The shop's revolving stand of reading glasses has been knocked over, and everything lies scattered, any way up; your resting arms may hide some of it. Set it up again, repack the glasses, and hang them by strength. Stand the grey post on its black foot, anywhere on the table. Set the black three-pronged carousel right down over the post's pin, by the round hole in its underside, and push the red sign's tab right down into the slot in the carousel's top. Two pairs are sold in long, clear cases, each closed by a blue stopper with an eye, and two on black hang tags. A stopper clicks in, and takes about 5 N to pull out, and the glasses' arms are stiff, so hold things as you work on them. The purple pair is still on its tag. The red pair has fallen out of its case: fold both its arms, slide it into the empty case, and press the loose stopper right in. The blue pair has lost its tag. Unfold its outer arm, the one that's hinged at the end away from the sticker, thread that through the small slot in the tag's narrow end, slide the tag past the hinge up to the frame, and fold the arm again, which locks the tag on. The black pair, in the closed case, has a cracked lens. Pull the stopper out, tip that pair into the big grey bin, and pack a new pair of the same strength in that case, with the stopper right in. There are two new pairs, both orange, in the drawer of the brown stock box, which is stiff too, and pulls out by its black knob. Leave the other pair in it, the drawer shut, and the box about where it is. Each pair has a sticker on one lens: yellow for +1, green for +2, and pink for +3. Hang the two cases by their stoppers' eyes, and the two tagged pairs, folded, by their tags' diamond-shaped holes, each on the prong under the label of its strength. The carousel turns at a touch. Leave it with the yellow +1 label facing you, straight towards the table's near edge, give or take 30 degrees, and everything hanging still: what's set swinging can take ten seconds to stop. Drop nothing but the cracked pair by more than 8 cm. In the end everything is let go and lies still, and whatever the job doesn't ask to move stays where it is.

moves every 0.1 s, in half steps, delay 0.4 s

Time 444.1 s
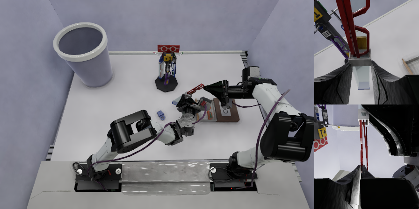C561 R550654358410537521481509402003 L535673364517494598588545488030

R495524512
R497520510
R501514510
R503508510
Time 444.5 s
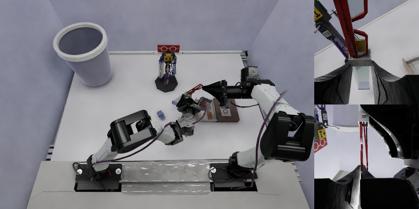C561 R549655359410537521481509402003 L535673364517494598588545488030

R503506508
R503506508
R503506508
R503504508
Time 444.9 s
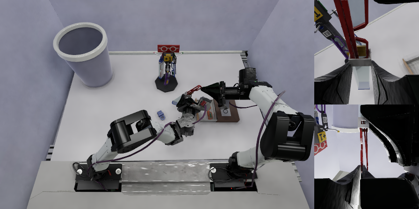C561 R548657359410537521481510402003 L535673364517494598588545488030

R503504508
R503504508
R500500506
R502500504
R502498504
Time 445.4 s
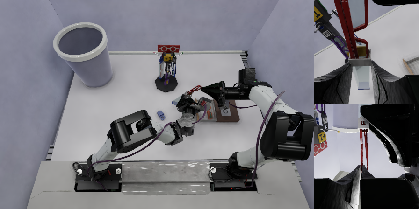C561 R548658359410537521481509402003 L535673364517494598588545488030

R502498504
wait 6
R502498498506500498498
R502498496508502497498
R501500492510504497498
R501500488512504497498
R497504490510504497498
R496506494506502500498
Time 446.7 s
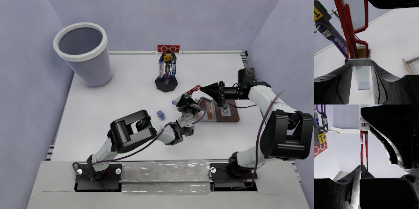C561 R548658360410537521481510402003 L535673364517494598588545488030

R494510496
R492516499
R490518499
R490522499500500496498
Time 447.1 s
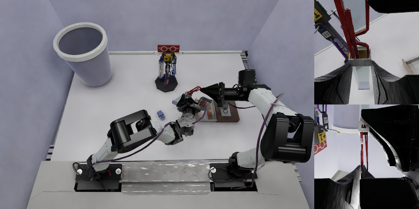C561 R548659359410537523480514403003 L535673364517494598588545487030

R488530503 L504500498
R486536505498500496498 L504500498
R486542507 L506500498
R488538505496500494498 L508498497
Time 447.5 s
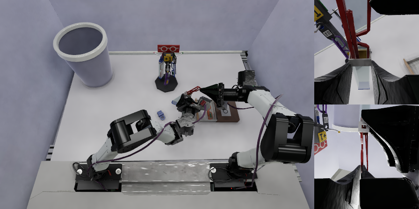C561 R547659359409535524480514403003 L535674364516494599588545488030

R490538503495500492498 L512494497
R492538503495500492498 L512494497
R490540503495500492498 L510494497
R490540503494500494498 L510494497
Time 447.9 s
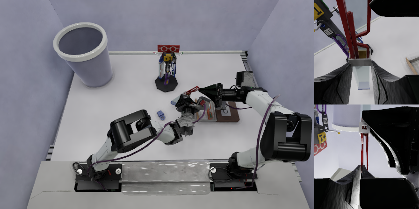C561 R546661360409533523480513403003 L534674365515494599588546489030

R492532501496500496498 L504496498
R494520498
R496514496
R498510496
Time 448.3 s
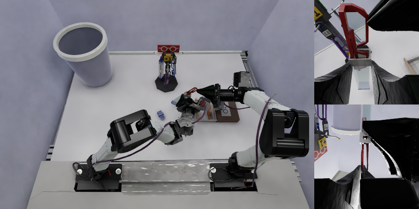C561 R544665361409536522481513403003 L535674364517494598588546487030

R498510496
R498510496
R498510496
R498510496
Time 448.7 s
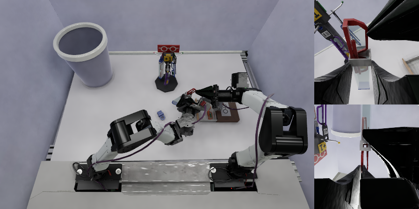C561 R544667361409536522482512402003 L535674364518494598588545487030

R498508496
R498506496 L496500502
L494502504
L494502504
L494502504
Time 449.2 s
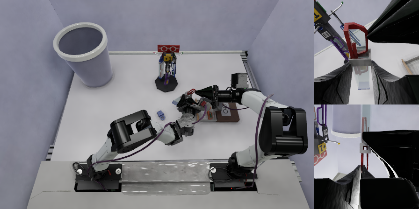C561 R544667361410537522482512402003 L536673364518493598588545487030

L494502504
R500498498498500500518 L496502504
R500498498498500500518 L496502504
R500498498498500500516 L496502504
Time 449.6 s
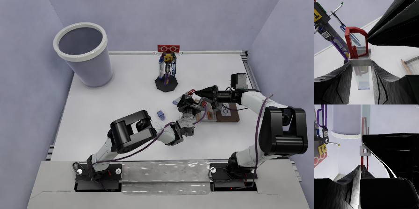C561 R544668361410537522481512402003 L536673364518493598588545487030

R498496494 L496502504
R498494494 L496502504
R498494494 L498502504
R498494494 L498502504
R500494494 L498502504
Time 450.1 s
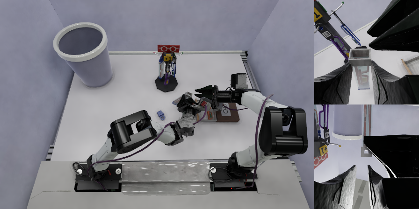C561 R544669361411538523481513403019 L536673364517493598588545487030

R500494496 L498502504
R500494496
R498494496
R498492498
R498494498
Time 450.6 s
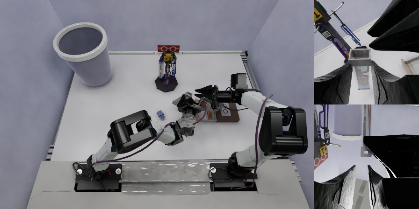C561 R544669361411539522481511403019 L536673364517493598588545487030

R500494500
R500496500
R500496500
hold
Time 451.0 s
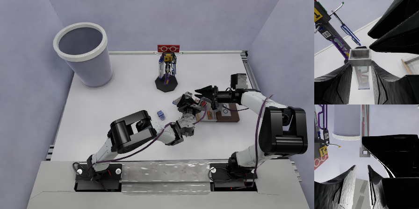C561 R544669361410538522481510402019 L536673364517493598589545487030

hold
R520480495
R539464489
R555448486
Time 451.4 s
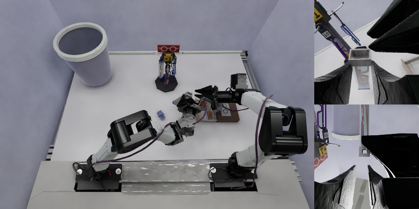C561 R544668361410538521481510402019 L536673364517493598589545487030

R563436485
R539456479512492493500
R516478475517486487500
R488506477524478478520
R477520486532476472520
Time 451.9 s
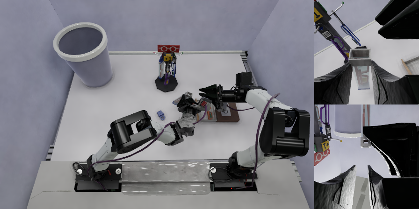C561 R550663361410538523479511403019 L536673364517493598589545487030

R473528494536478467527 L471496492
R474530498536480467514 L443490484
R480528505536484469509 L422486478
R485526509538484469500 L404468473
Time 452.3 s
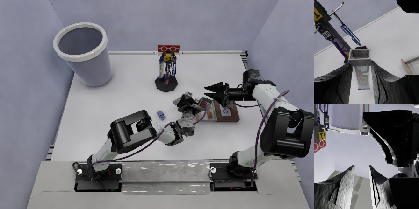C561 R552660358411539521485519403031 L536673364517493598589545487030

R483528509538484469500 L402444477505498488490
R485530509536484469500 L404442479507498485490
R483528511538486469500 L402450479505498486490
R485528511538486469500 L402460477505500490490
